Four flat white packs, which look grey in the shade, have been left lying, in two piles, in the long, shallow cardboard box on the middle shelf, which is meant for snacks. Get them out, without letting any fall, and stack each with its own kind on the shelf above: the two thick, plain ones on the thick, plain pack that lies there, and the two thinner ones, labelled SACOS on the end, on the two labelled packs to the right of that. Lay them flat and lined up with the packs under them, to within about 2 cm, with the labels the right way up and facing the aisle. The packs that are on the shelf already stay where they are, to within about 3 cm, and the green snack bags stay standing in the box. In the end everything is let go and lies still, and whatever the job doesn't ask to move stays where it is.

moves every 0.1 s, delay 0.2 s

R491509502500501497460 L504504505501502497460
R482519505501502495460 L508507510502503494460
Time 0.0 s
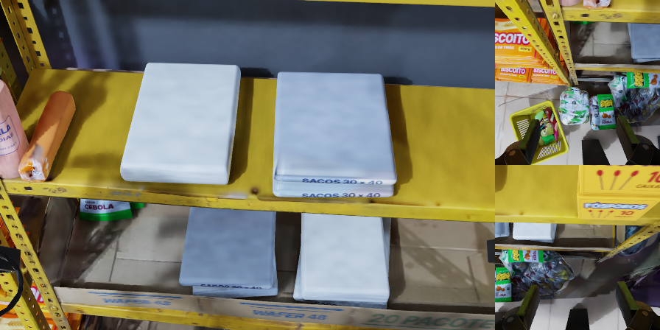C548 R589676365499587550600502499090e573636215 L409680366500588548600500499091e425635218

R470527509502505492460 L513517518504506490460
R467527510502506492460 L514524521505508489460
R462528511502507491460 L517531522505510487460
R460530512502508491460 L519533523505510486460
R459534512503508491460 L522534523505510486460
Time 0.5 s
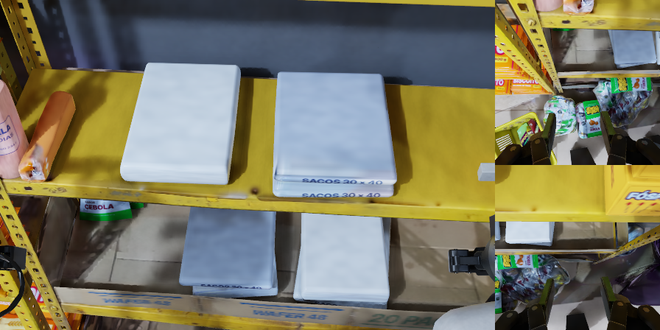C548 R577687369512585551599491493054e569635217 L414687373517585550598486489053e417632222

R460534512502507492460 L522536523505510487462
R463535512502506493469 L523537521504509488473
R462537512502506494478 L523537520503509489483
R464538511503505495488 L524539517502508491492
R465540510503504496500 L524540515501507491500
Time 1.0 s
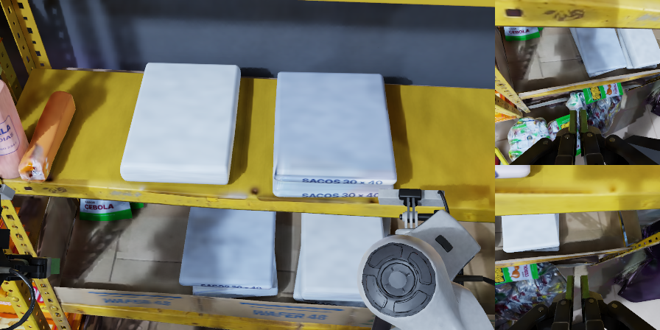C548 R554707375530581551595477480002e556626230 L427708383547574549588464470000e393625242

R466541508503502498500 L524542512501506492500
R466543507503501499500 L525543510500505493500
R466544507503500501500 L525544508500503496500e464511559
R466544508503500502500 L525543507500502497500
R466542513503497505500 L524542511
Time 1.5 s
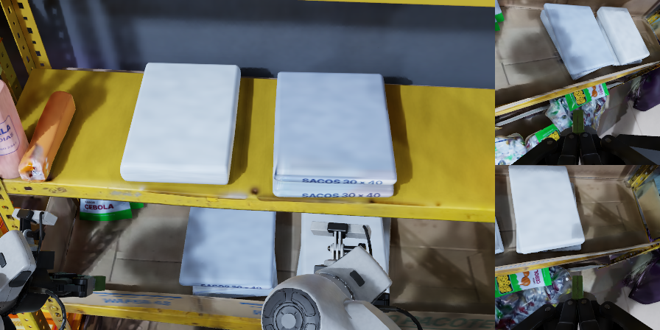C548 R537728379535577553594475475000e540623247 L441729387561567543579453461000e374627270

R467539518503495506500 L523539516501499500500
R469534527503493509500 L520533526502497503500
R470530533503492511500 L519528531502496505500
R474522540504490513500 L516520538502495506500
R478517541504490513500 L513516540503495506500
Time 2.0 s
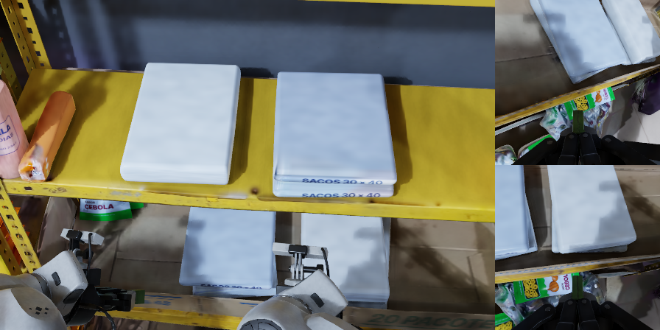C548 R521747390519577561598488483000e525627267 L453747395558568545581456462000e364639301

R483511538503491511500 L508509537503495506500
R485508533502492509500 L506506532503496505500
R489504524502493507500 L503503524502497504500
R492503518502495505500 L502503518501497503500
R496502508501498502500 L500502509
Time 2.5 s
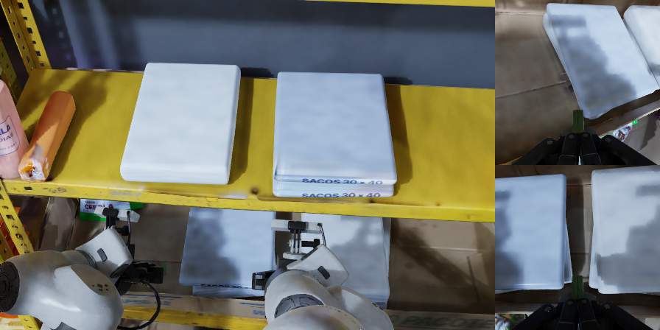C548 R513752408496575566600507498000e520631291 L459752412548570553587466465000e370645322

R496501502 L499501503
hold
hold
hold
hold
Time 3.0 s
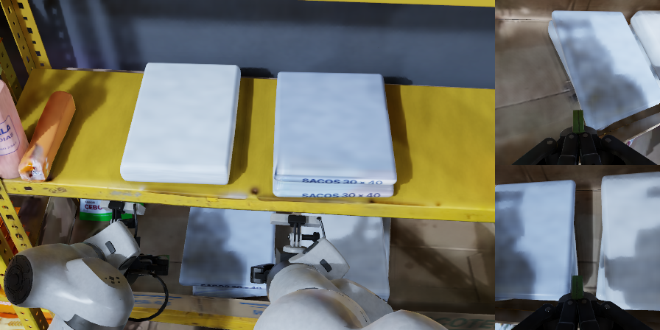C548 R512752410493574567600509500000e520633296 L459752414546570554589467467000e373646326

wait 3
R501501511 L501501510
R502502521501499500500 L502501520501500500500
R502504534 L504503532502499500500
R502507537502499500500 L506506536
R499511534 L505512534502499500500
R498515530502499500500 L504515531
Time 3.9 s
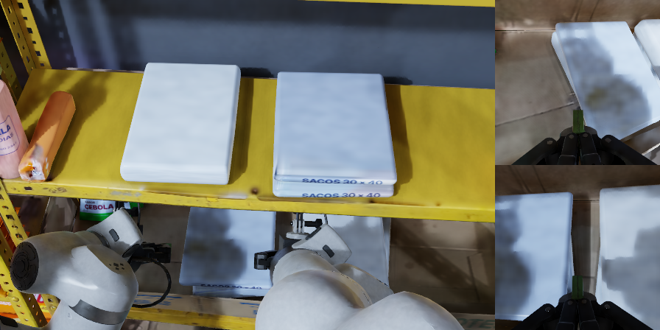C548 R514753421493573568600509501000e520636304 L460753424546570556589468467000e376648331

R498519523 L503518523
R498519520 L502519519
R498517513 L502515514
R498512510 L502513510
R495507504e502504508 L505506505
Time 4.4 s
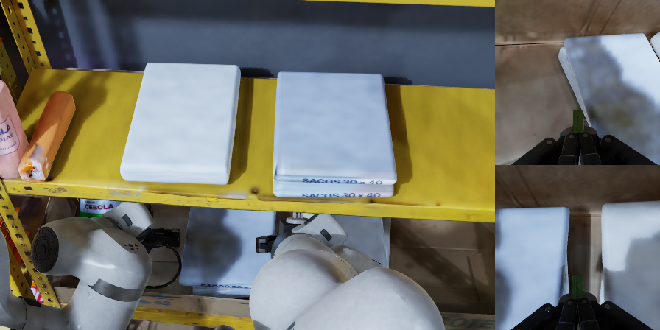C548 R515760431493572569600508501000e518644314 L462760435545569556589468467000e380654339

R490503502e502500503 L509502502
R489501501 L511500500
R491501501 L510501500
R491501500 L509501500e508497504
R488501500 L512501500e509497505
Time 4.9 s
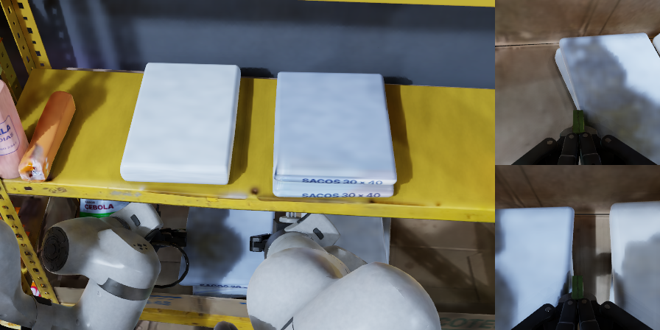C548 R512762433493572569600508501000e518646316 L464762437545569557589469467000e382657341

R488496499 L512497499
R488492498 L512492498
R488485494 L512485494
R489481490 L513480490500503498500
R489482487 L512480486500503498500
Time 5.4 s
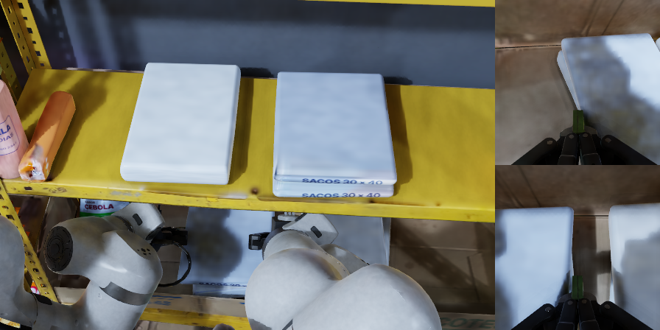C548 R512761433495572569600507500000e518645315 L464761437543569558590470468000e384654341

R488484487500499502500 L512483487500503498500e502483489
R489491492 L512490491e504489495
R490496497 L513495495
R489500500 L512499498
R488500500 L512499499
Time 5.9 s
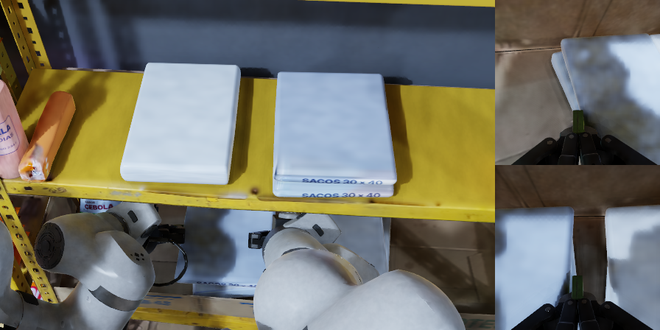C548 R512754429495572569600508499000e520638309 L464754433544569557589470467000e384647336

R488499500 L511499499
R488499500 L511499499
R488499500 L512499499
R488499500 L512499499
R488499500 L512498499
R488499500 L512498499
R488499500 L512498499
R488499500 L512498499
R488499500 L512498499
R488497491 L511497490500503498500
R487495481500500501500 L510495482499504497500
R485492467500501501500 L509492470499506496500
R484490461499502501500 L508489465499507496500
R485488453498502502500 L508487457498508496500
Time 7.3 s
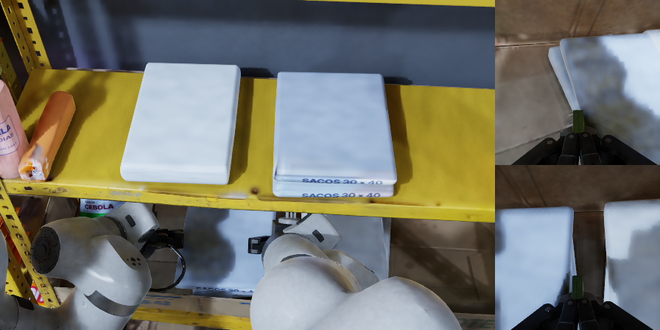C548 R511753424496573569600508498000e520637305 L464754429546569556588468465000e381646334

R485486449498503502500 L509485453496509495500
R484484444497505502500 L508483451495511495500
R482483443496506502500 L506482450494511496500
R482483442493506503500 L506482450492511497500
R485482443492505503500 L509482450491510499500
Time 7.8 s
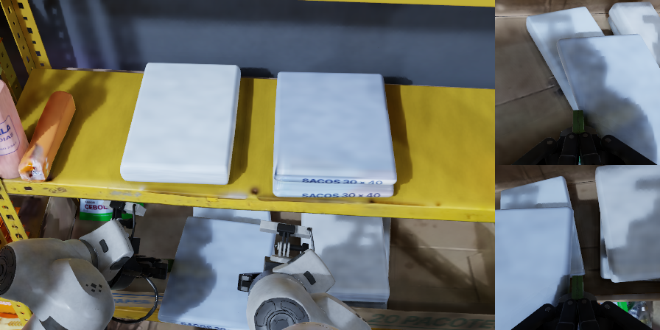C548 R508749399501576565599508489000e522628282 L461749408556570545582462457000e373638317

R486481445490505504500 L511482451489509500500
R487479447490505504500 L511481452488508501500
R490475453489504505500 L514476456488507502500
R492469458490502505500 L516471460488505503500
R498460467491500505500 L520463465490502504500
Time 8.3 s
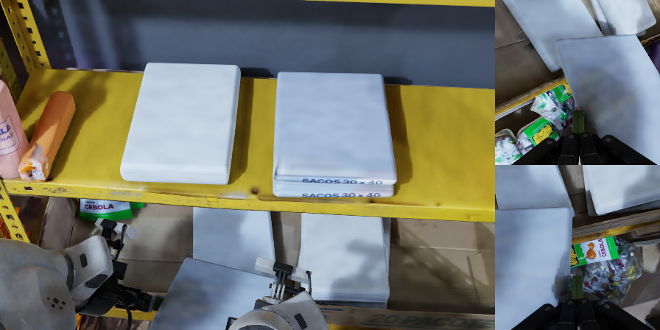C548 R505742371505586550596509475000e542618259 L460742385559577524576455453000e380622293

R501452473492498505500 L523456469491500503500
R505443484494496505500 L526446476494498503500
R508442492496494504500 L528443479495497502500
R510440499498494504500 L529441484497495503500
R510440499499494504500 L530442487498495502500
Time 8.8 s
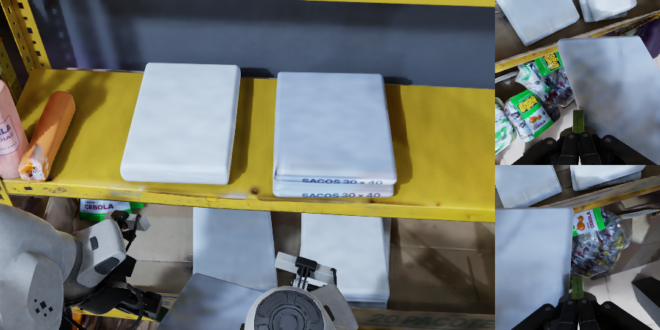C548 R511722357501593536596509473000e565618240 L465722371553584512580455461000e389616268

R509440501500494503500 L530441490500495503500
R509440502501493503500 L530441491501496502500
R509441503502494503500 L530440493502495502500
R510442503503494503500 L532440493503495502500e511501486
R512443505504494502500 L533441496504496502500e515498490
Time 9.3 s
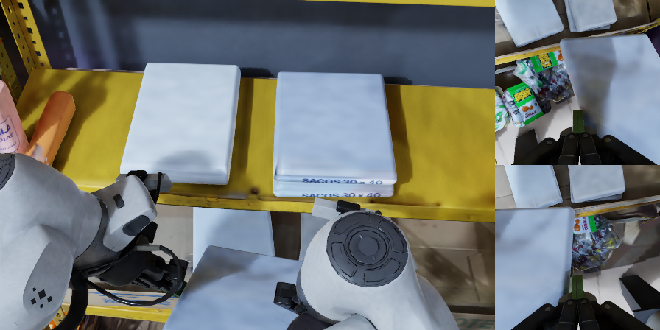C548 R523691357495594534598511483000e575626226 L476692366545588517587461471000e391620252

R512443507505495502500 L533442498505496502500
R512447512507495502500 L534446505507495502500
R513452515508495502500e508499502 L535451508508495503500
R512465521509495502500e509497504 L535462515509496503500
R510473525510496502500 L533470519510497502500
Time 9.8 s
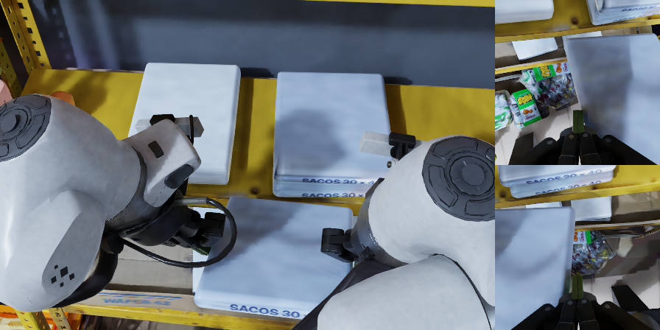C548 R534667360493591541599512491000e577629222 L487668367538588528592469475000e397619248

R508486535512496502500 L532483530512497502500
R509493541514496502500 L533490536514497501500
R508502549514497502500 L532499544514497501500
R506506553513497501500 L530503549514497501500
R501508557511497501500 L526505552512497501500
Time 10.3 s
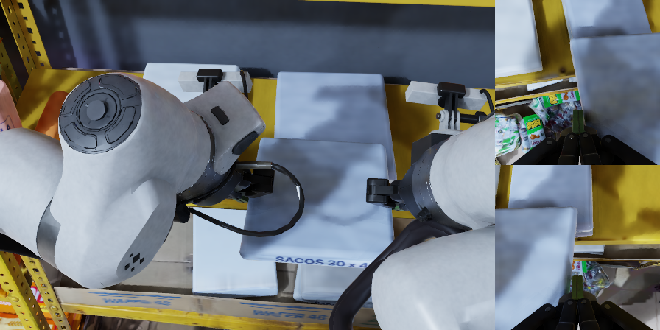C548 R547659379490580559599513499000e578625228 L499660384529582549595480478000e410613257

R500507558509497501500 L525504553510498501500
R495505557506498500500 L521502551507499500500
R494502556505498500500 L519500551505499499500
R491502551503498500500 L517499545504501497500
R491501546502499500500 L517499540503502496500
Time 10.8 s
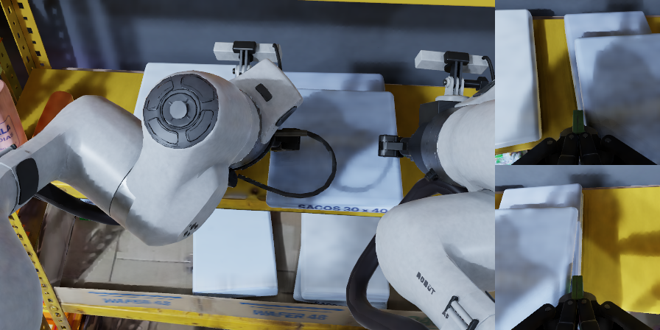C548 R553665405490573567599511502000e576615245 L504666409523576561597486481000e423609273

R489502534501499499500 L515501529502503495500
R488503527501500499500 L514502523501504494500
R488506515 L514504512501504496500
R488507508 L514505506502503497500
R488502502 L514501500
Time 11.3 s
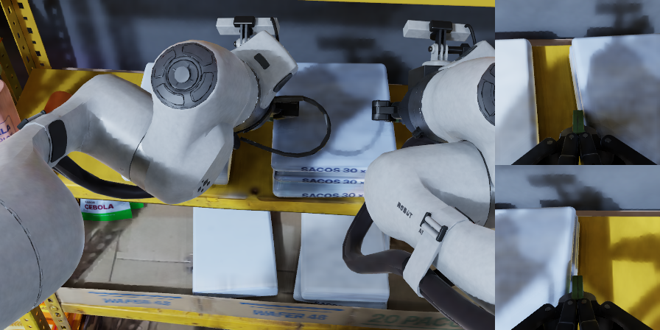C548 R554669424492573568600509502000e574609266 L506670427527574561596482480000e429609288

R487500500 L514500498
R488500500 L514499498
R488500500 L514499497
R488500500 L514499497
R488500500 L514499497
R488500500 L514499497
R488500500 L514499497
R488500500 L514499497
R488500500 L514499497
R488500500 L514499497
R488500500 L514499497
R488500500 L514499497
R493500500 L509499498
R498500500 L504499498
R502500499 L499498498
R506499500 L495497498
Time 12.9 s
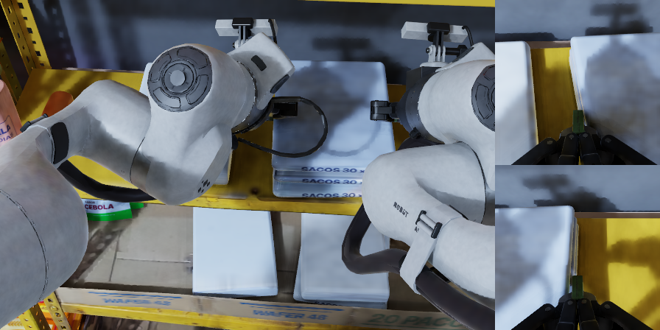C548 R554671425492572569600509502000e574609267 L506671428528573562596481479000e430609289

R506494489 L495493487
R504492477502499500500 L498491476
R501492461502498501500 L502491460502502498500
R504493455502498502500 L500491455502502498500
R507495450501496504500 L502494448501502497500
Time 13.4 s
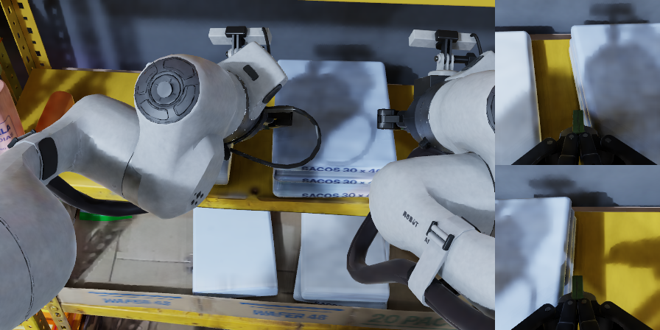C548 R556670417490572569599510504000e577611258 L504671420530573561595480477000e426609281

R507496446500495505500 L505496445500503496500
R508502444499493507500 L508501443499503496500
R510505445498492508500 L508505444499503496500
R512513452497491510500 L511511450498503496500
R513517457496490511500 L514516455497503495500
